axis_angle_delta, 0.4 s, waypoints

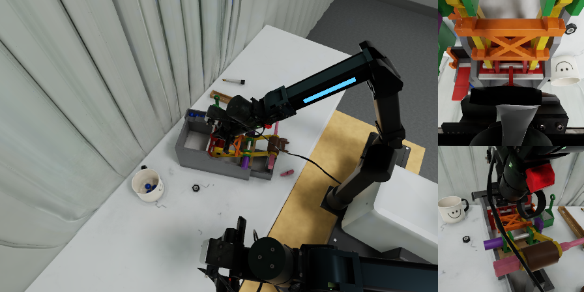R 475 42 161, 65 24 -72, -35 94 0, 6. L 266 376 284, 79 34 -51, -40 92 -1, 42. Camera 192 420 874, 30 -42 -86, -83 -56 -1

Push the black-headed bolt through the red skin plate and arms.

right position: -0.1 0.1 0.0; rotation: 0.27 0.31 0.91 0.2; gripper: 2.1
left position: -0.3 0.3 -0.1; rotation: 0.33 0.47 0.82 1.1; gripper: 4.3
